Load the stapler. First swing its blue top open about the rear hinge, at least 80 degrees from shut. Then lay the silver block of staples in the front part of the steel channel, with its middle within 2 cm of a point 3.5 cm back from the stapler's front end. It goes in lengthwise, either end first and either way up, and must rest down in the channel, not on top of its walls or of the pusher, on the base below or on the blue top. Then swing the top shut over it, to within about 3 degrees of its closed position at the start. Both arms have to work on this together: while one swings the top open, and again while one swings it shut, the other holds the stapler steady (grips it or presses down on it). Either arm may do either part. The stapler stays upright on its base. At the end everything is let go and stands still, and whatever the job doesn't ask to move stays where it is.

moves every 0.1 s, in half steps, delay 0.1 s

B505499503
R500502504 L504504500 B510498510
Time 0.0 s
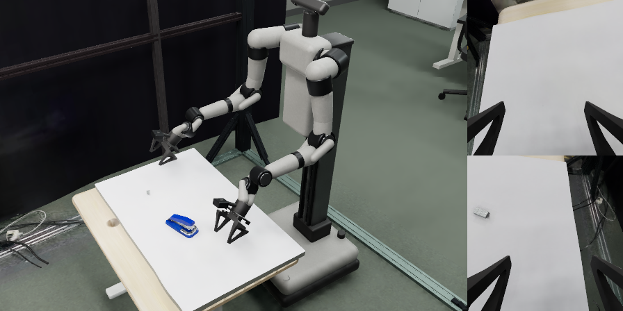C535 R412798673432568473448481583089e517743724 L487799553445567450449520583089e579744624

R500502504 L504504500 B514497514
R500502504 L503504499 B517497516
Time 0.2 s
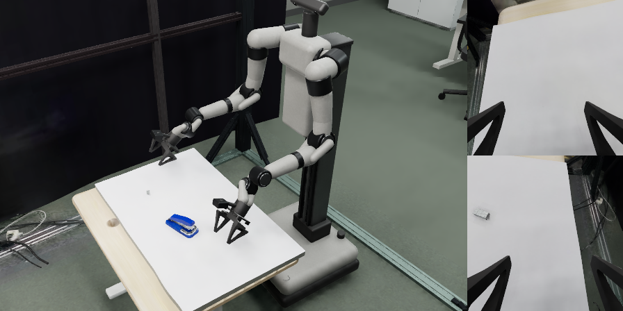C535 R411798672432568473448481583089e516743723 L486799552445567449448520583089e578744624

L503502499 B518496517
B518496517
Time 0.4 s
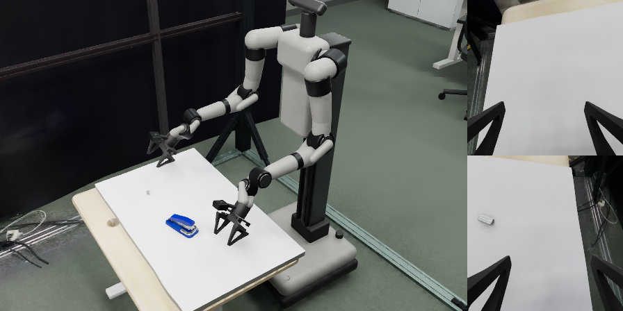C535 R409798668432568472446481582089e513743721 L487799549446567449447520582089e578744623

B518496517
B518495517
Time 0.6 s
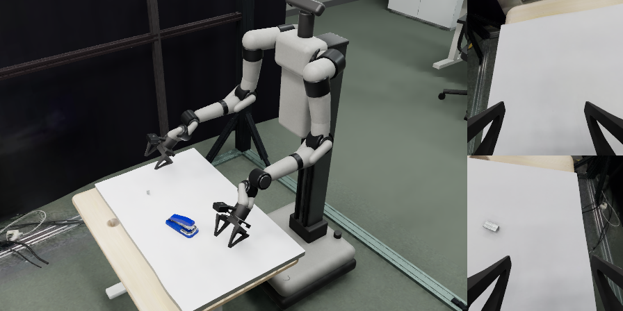C535 R408798664433568470445481581089e510743719 L487799547447567448445520581089e577744622

B518495517
B519495517
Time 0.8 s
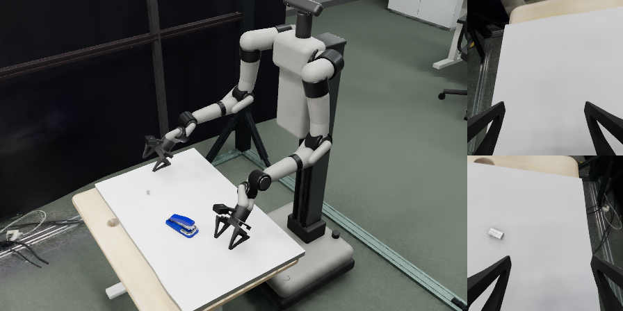C535 R406798660433568469444481580089e507743717 L487799544448567447444520580089e575744621

B519495516
B519496516
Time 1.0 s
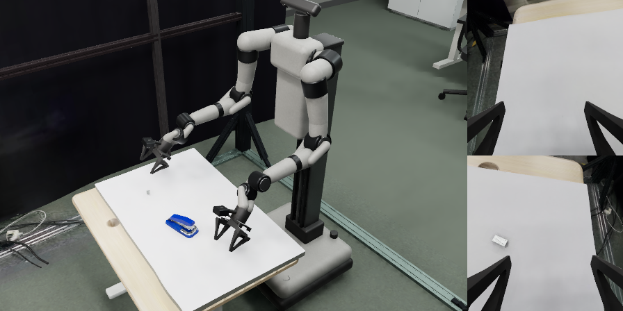C535 R404798658434568468442481579089e505743716 L488799543449567446443520579089e575744620

B518496517
B518496517
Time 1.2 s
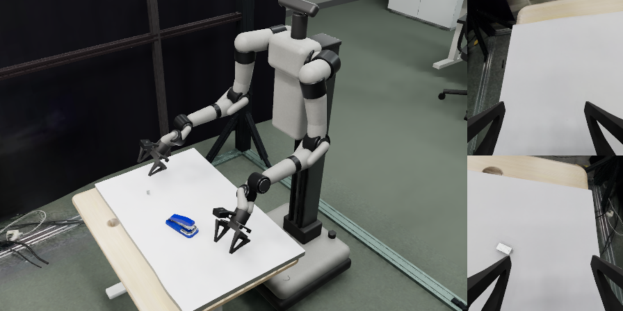C535 R403798654434568467441481579089e503743714 L488799540450567445441520578089e573744619

B518496517
B518495517
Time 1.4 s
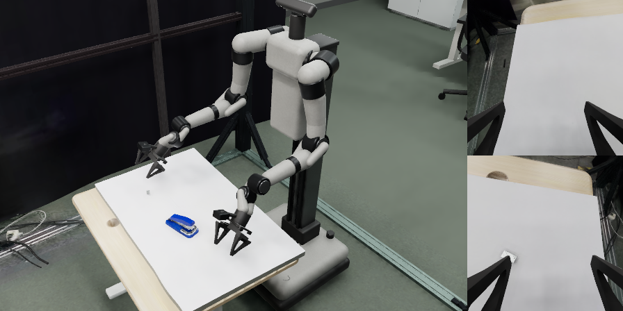C535 R401798649435568466439481577089e499743711 L488799537451567444440520577089e572744618

B518495517
B518495517
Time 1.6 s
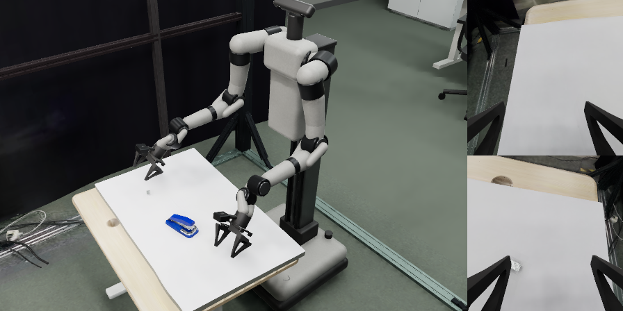C535 R399798645436568465438481576089e497743709 L489799535452567443438520576089e571744617

B518495516
B518496516
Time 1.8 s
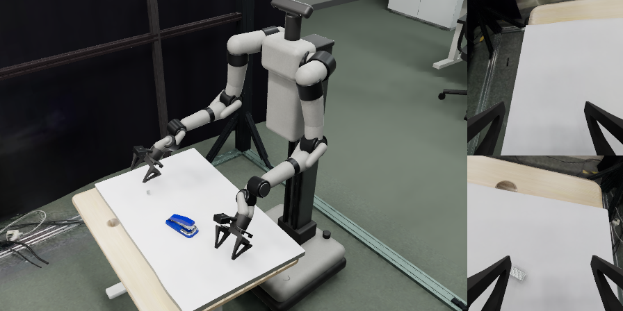C535 R398798642436568464437481575089e495743707 L489799533453567442437520575089e570744617

B518496516
B519496517
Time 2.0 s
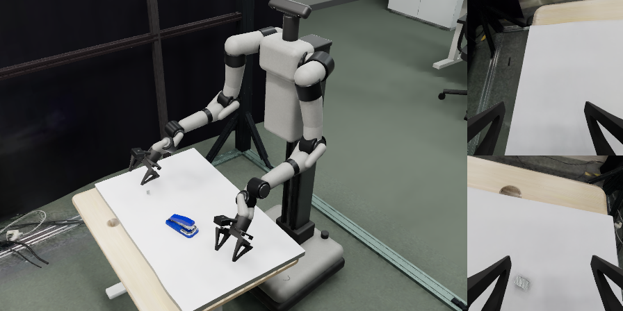C535 R396798637437568462435481574089e491743704 L490799530454567442436520574089e569744615

B519495517
B519495517
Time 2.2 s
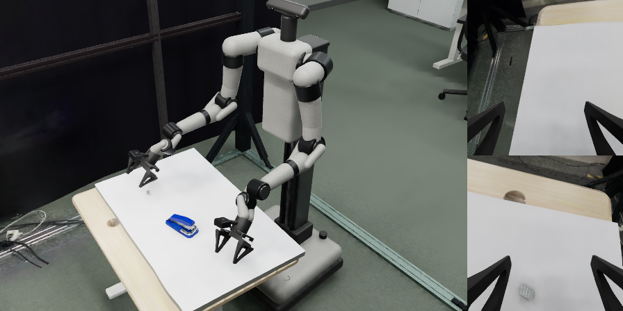C535 R395798633438568461434481573089e489743702 L490799528455567441434520573089e568744614

B518495517
B518496517
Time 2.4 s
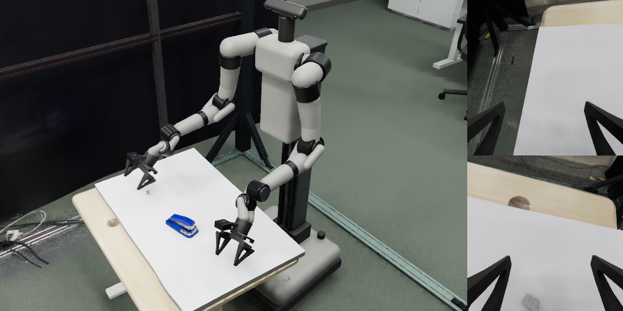C535 R394798629438568460433481572089e486743699 L491799525456567440433520571089e567744613

B518496517
B518496517
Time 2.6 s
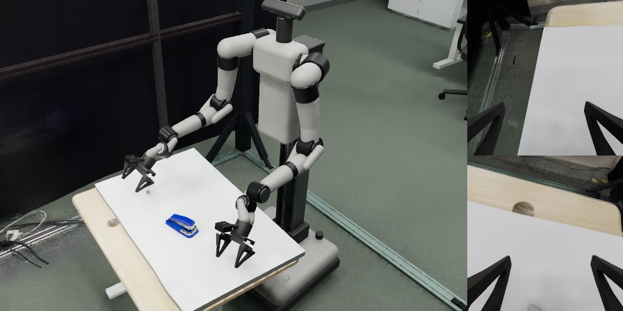C535 R392798625439568459432481570089e484743697 L491799523457567439432520570089e566744612

B518496516
B518496516
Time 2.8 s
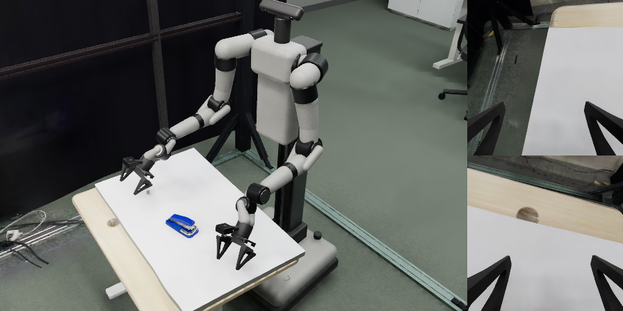C535 R391798621440568458430481569089e481743694 L492799521458567438431520569089e565744612

B518496516
B518496517
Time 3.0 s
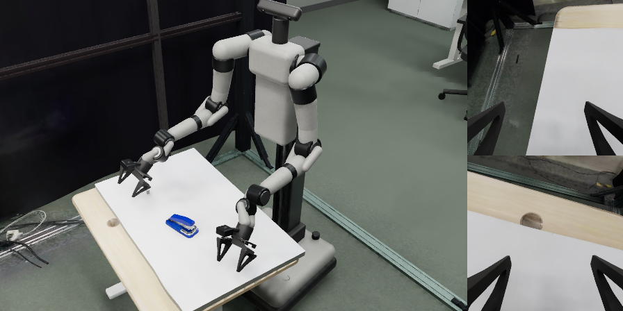C535 R390798617440568457429481568089e479743692 L492799518459567438429520568089e564744611

B518496517
B519497517
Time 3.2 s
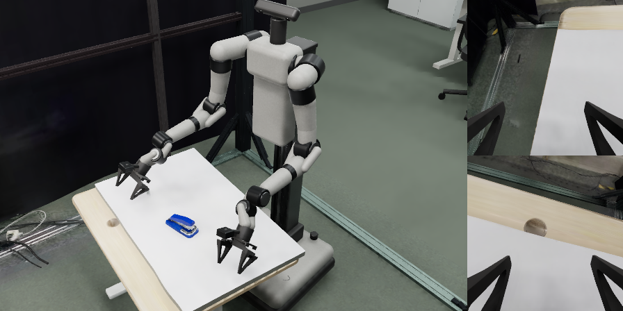C535 R389798613441568456428481567089e477743690 L493799516460567437428520567089e563744610

B519497517
B519497517
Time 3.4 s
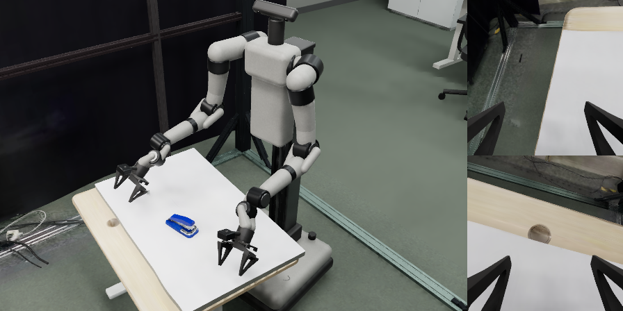C535 R388798609442568455427481565089e474743687 L494799514462567436427520565089e562744609

B519497517
B519497517
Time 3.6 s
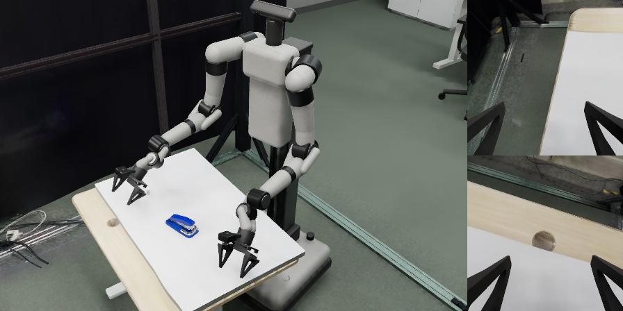C535 R387798605443568454426481564089e473743685 L495799512462567436426520564089e562744608

B518498516
B518498516
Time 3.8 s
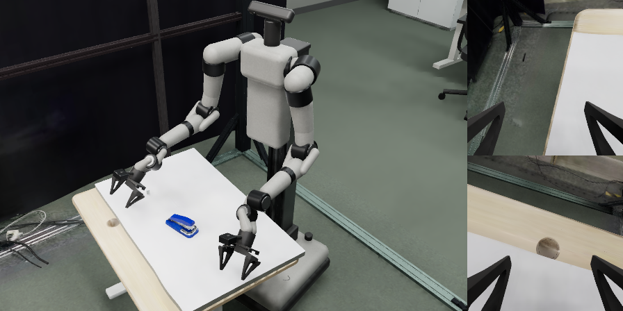C535 R386798600444568453425481563089e470743682 L496799509464567435425520563089e561744606

B514498511
B509499506
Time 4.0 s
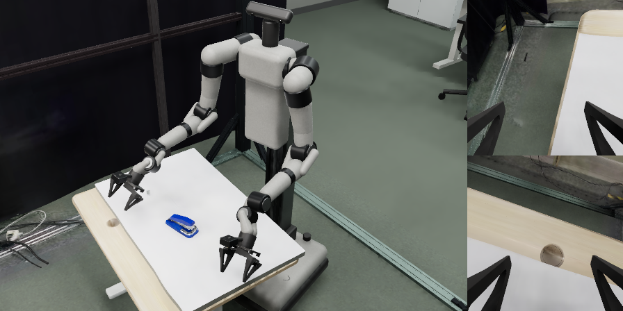C535 R386798596444568452424481562089e468743679 L496799507465567434424520561089e560744605

hold
hold
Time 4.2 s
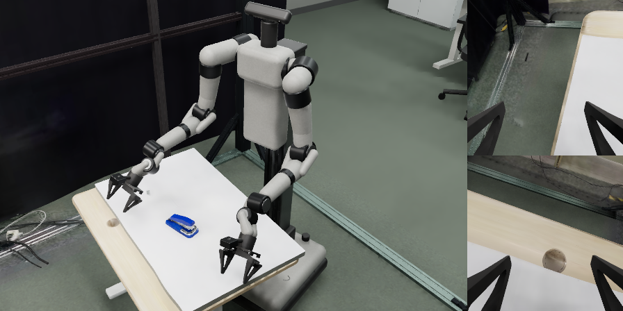C535 R385798595445568452423481561089e467743678 L496799506465567434423520561089e559744605

hold
hold
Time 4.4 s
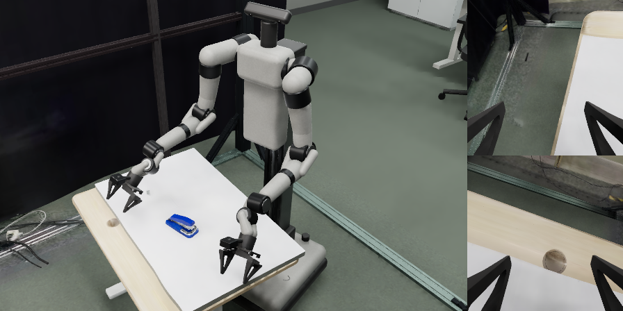C535 R385798594445568452423481561089e467743678 L496799506465567434423520561089e559744605

R512500499502490499460 L491500512501510502493
R522500495503480498460 L486502524502520503493
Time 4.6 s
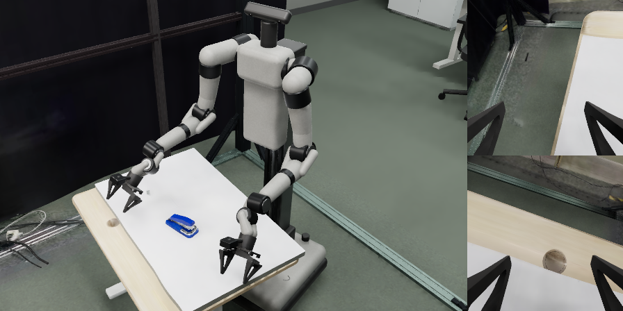C535 R385798594445568451423481560082e466743678 L496799506465567434424520561088e560744605

R533498494503470498471 L481504538504532505500
R545504495503464495492 L476504544505536503500
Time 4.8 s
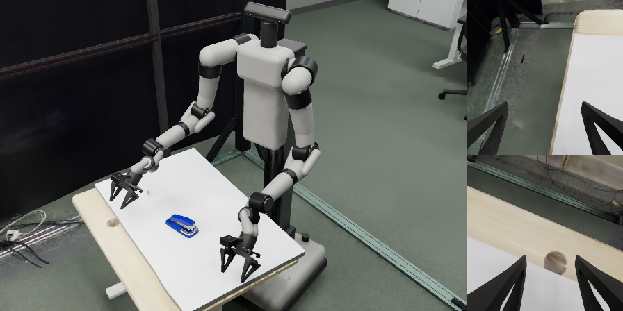C535 R387797593449568447418481554049e465743681 L495799509459567438429519568082e563744604

R546506500505462493500 L478504546505538503500
R543504499506462495500 L475502545505538506500
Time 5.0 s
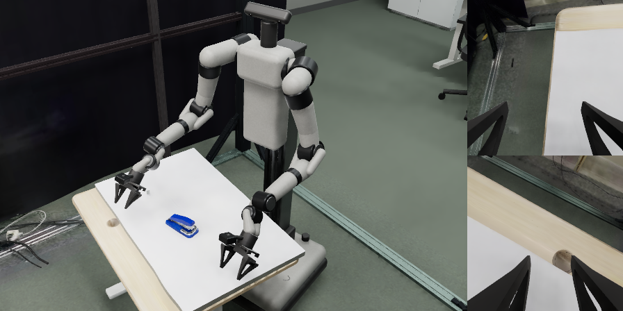C535 R391797593458570442411482543045e463742685 L493799513451568445438517577082e567743604

R543498494505462496500 L478502546505538506500
R542498492502462496500 L479504547505538503500
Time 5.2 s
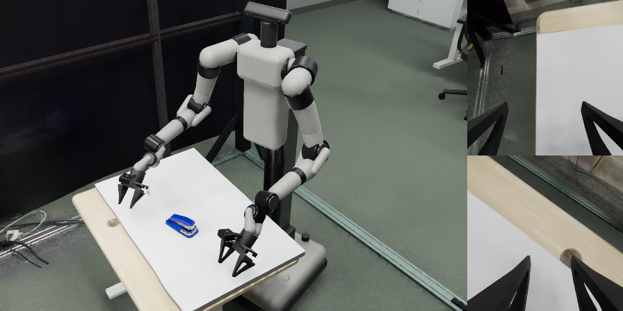C535 R396798593467572439406483530045e460740689 L491800517443567453448515584082e571742603

R543498494502462496500 L476502547505540503500
R542496495503462495500 L475500545504540505500
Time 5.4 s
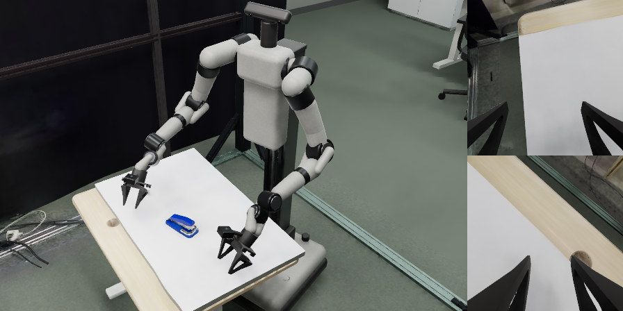C535 R399798592474573436403484521045e459738692 L489800521438567460457513589082e574741602

R542494492505462496500 L476500544504538505500
R539494492503462498500 L478500540505538503500
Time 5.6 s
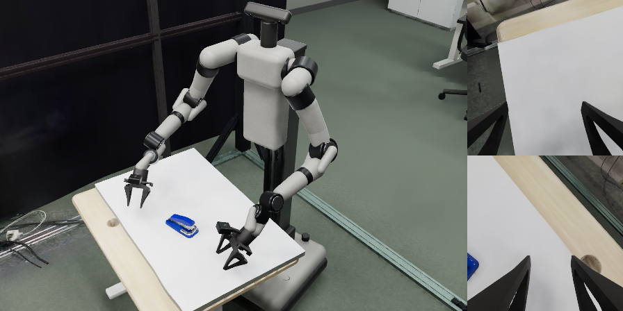C535 R404798592487574434401487505045e455735694 L485800528430566473473510596082e577739601

R541494491503462498500 L481504543505538503500
R539496495505462496500 L481504540504538505500
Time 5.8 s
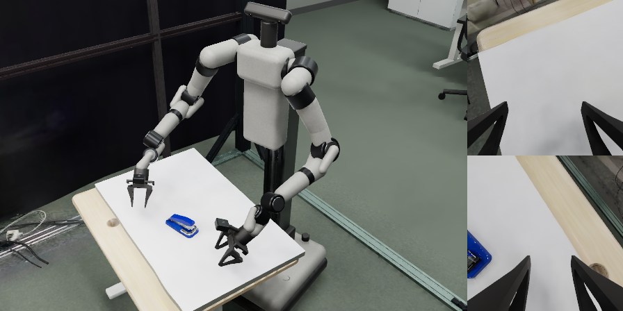C535 R409797591497575434401488491045e453733695 L483801532426565485486507599082e578737599

R539498497505462496500 L479504542504538502500
R537500499505462496500 L481504540504538502500
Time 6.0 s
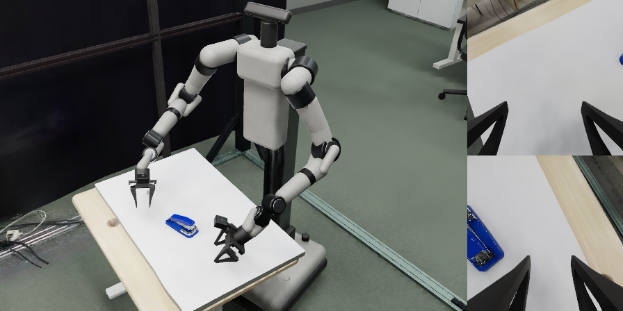C535 R413797590507575435403490478045e450730696 L481801537423564496499505600082e578736597

R539500497505462496500 L480500539504538505500
R538498496505462496500 L480502539504538505500
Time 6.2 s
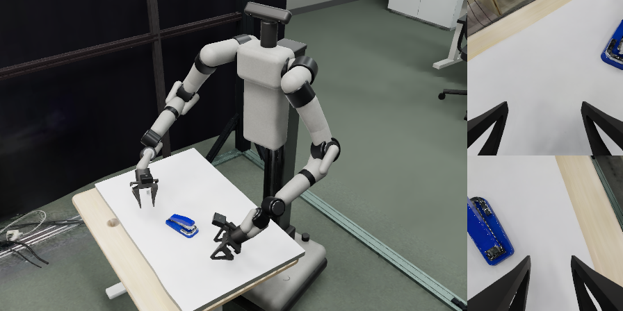C535 R417797590517576437407492465045e448728695 L479801541423563508513504599082e577735595

R538498496503464498500 L476502544504538505500
R538498496503464498500 L472498545504538505500
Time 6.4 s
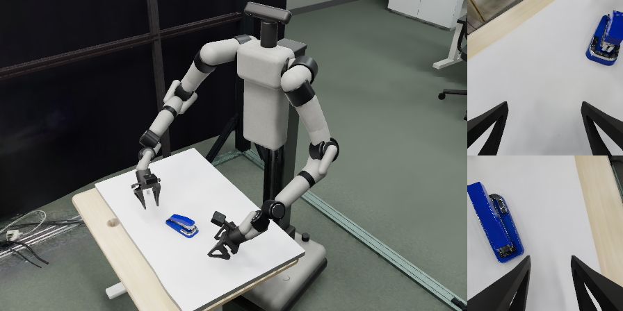C535 R420797589524576440411494456045e447727694 L478802544423562516522503597082e576734594

R542500498503462495500 L474498541504538505500
R540498496503462495500 L474500541504538505500
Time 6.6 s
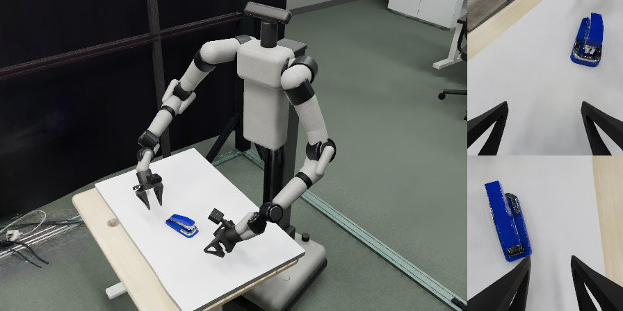C535 R424796589532577444417495445045e445726693 L476802549425560527535502594082e573734592

R547498491502464496500 L470504552504536505500
R550498489502468496500 L466506560502532503500
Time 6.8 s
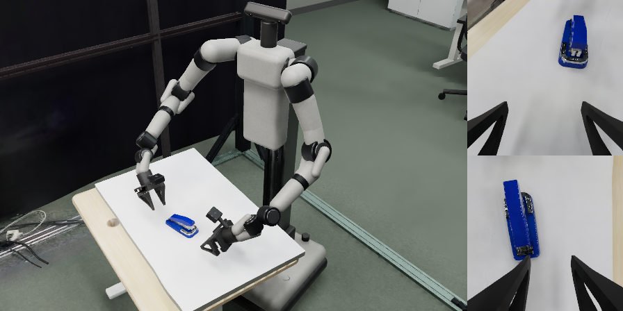C535 R427797590541577451425497434045e444724690 L474803553428559538547501588082e568733591

R539502492503476498500 L472506548502522503500
R536506494502488499500 L477508536501510502500
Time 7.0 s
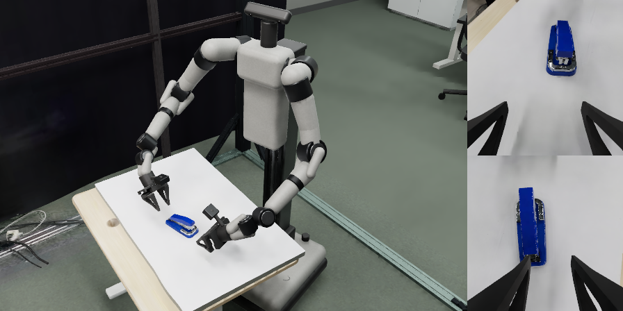C535 R433796588548576457434499425045e444724688 L470804561433557547558501581082e564733590

R536508494 L481510530
R539508495500496500500 L484510531
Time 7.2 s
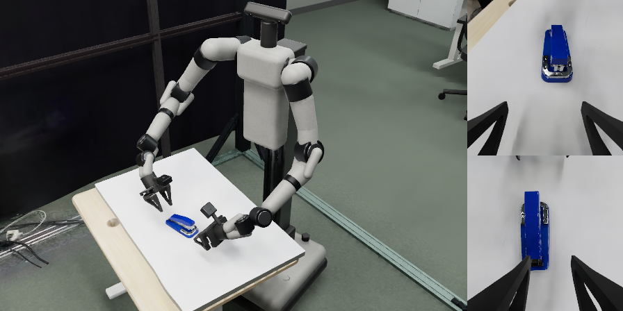C535 R435796588549577459436499423045e444724687 L469804563434556549560501580082e562734591

R532510495 L484508528
R523508494 L486506521
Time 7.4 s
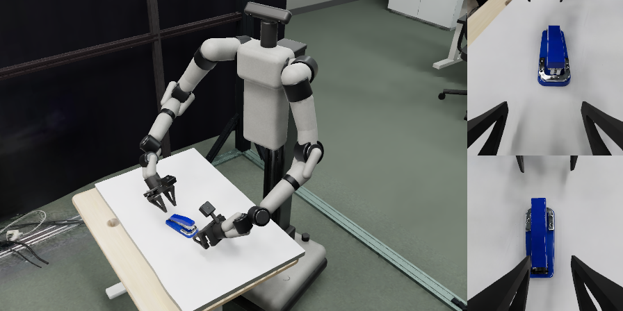C535 R439797588550577460438500422045e444725687 L468806566434557550560500580082e562734591

R519506495 L490506516
R519506495 L490504516
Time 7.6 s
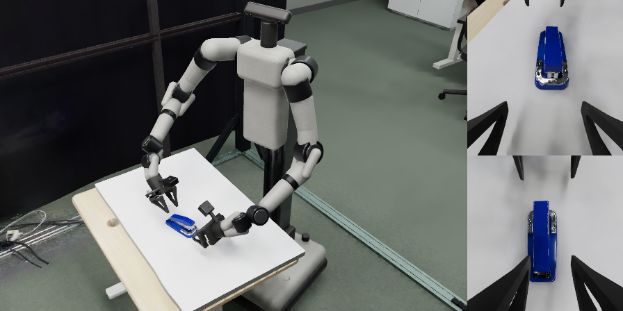C535 R441797587551577460438500421045e445725687 L467806568434557550560500580082e562735592

R520508497500498500500 L490504516
R519508495 L490504516
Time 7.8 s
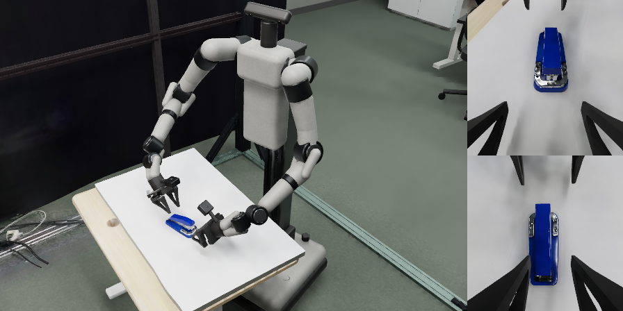C535 R442798587551577460438500421045e445725687 L466807569434557550560500580082e562735593

R519506495 L488504514
R513506497 L492502509
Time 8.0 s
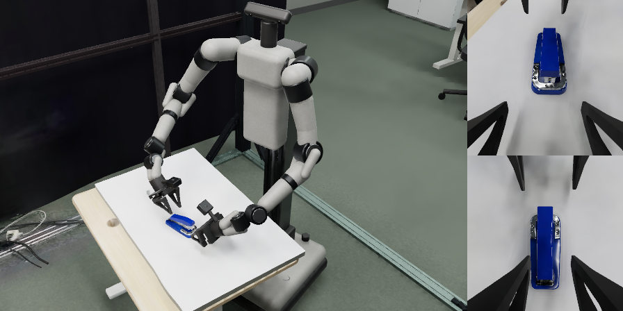C535 R444798587551577461439500421045e445726687 L465807570434557550560500580082e562736593

R509504498 L495500507
R506502498
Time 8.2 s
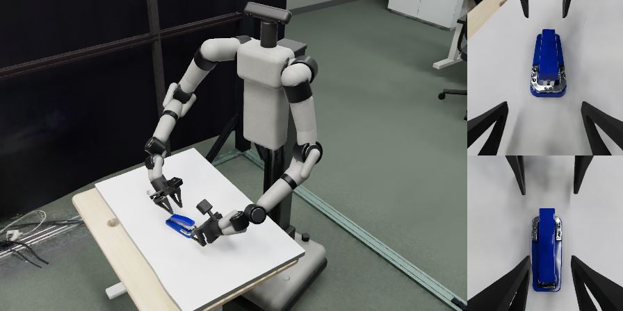C535 R445798587551577461439500421045e445726687 L465808571434557550561500580082e561736593

R505502496
R503504498
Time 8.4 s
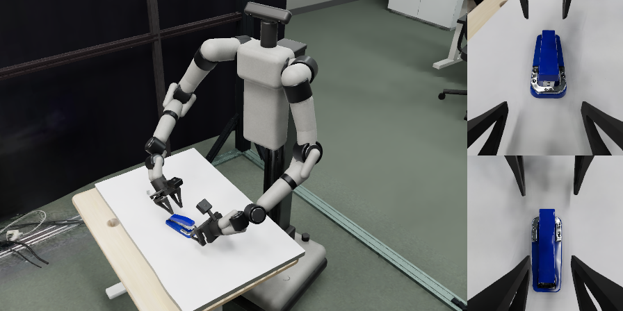C535 R445798587551577461439500421045e445726687 L465807571434557550561500580082e561736593

R504504499
R504502499
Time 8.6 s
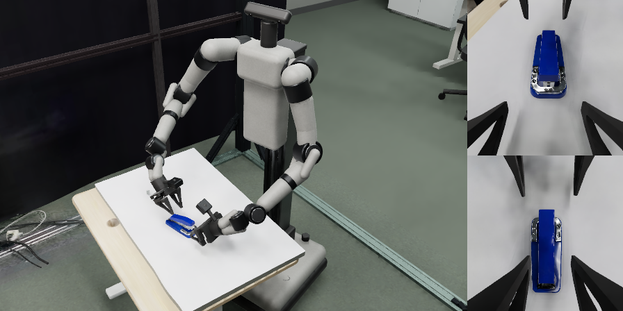C535 R445798587551577461439500421045e445726687 L465807571434557550560500580082e561736593

hold
hold
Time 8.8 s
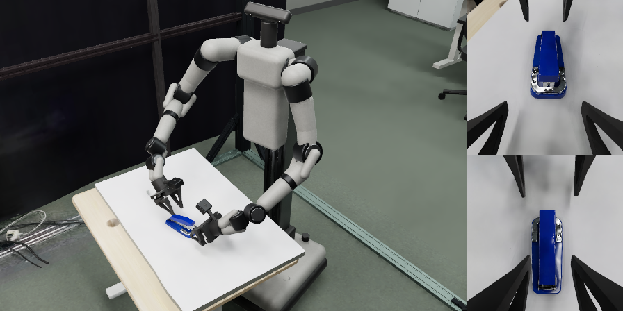C535 R445799587551577461439500421045e446726687 L464807571434557550561501580082e561736593

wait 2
R514516492500500500491 L487512513500502500496
R522530485500500500491 L477522523
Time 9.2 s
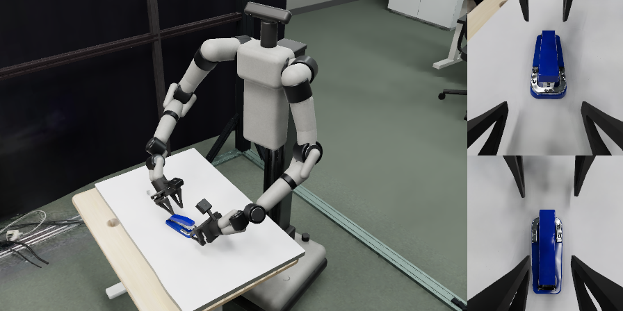C535 R445799586551577461439500421043e446726686 L464808572435557549561501579082e561736594

R529534485499502498494 L471524528
R518520491 L481512515
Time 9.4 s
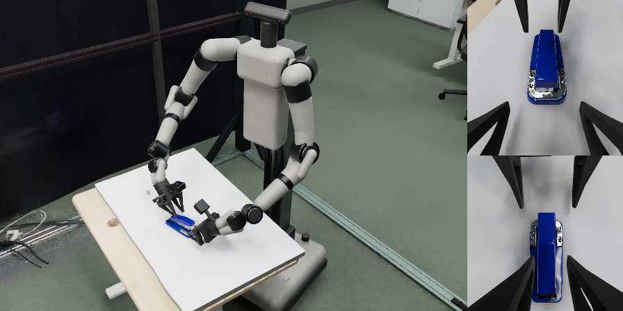C535 R448802585550577460438500421036e447728685 L462810574435557550561500579079e558737595

R514514492 L486510511501502502500
R511516491 L487510510
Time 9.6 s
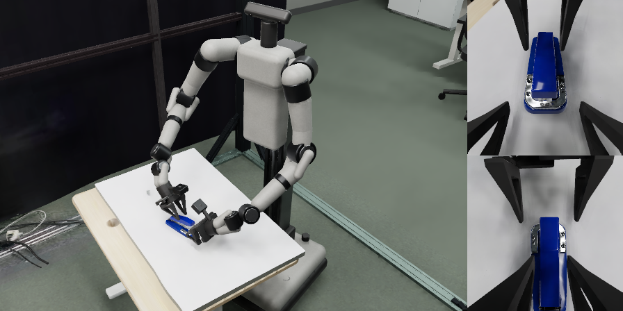C535 R449804584550577460438500422036e448729684 L460811576435557550561500579079e556737595

R513516490 L487512510
R512512493 L485506504
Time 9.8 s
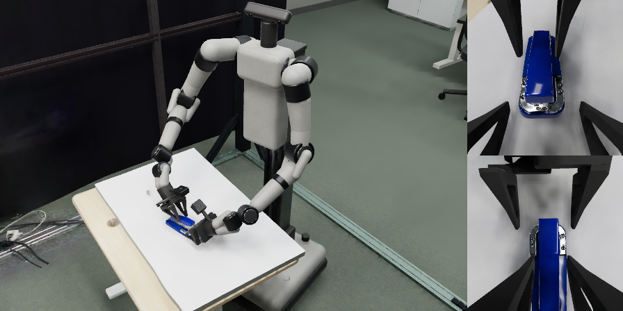C535 R450806583550577460438500422036e449730683 L459813578436557551562500578079e554737596

R509510493 L488506501
R511512494 L488504501
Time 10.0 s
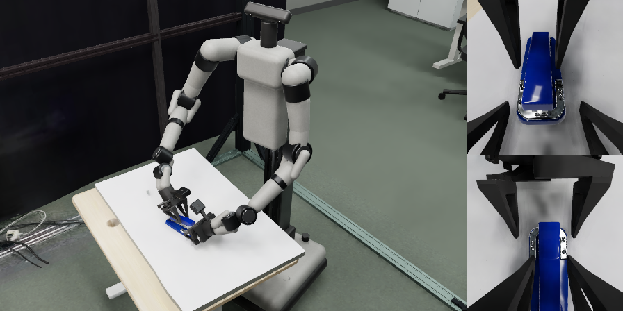C535 R451807583550577460438500422036e450730682 L458814579436557552562500578079e553738596

R511512494 L488504501
R511512494 L490504500
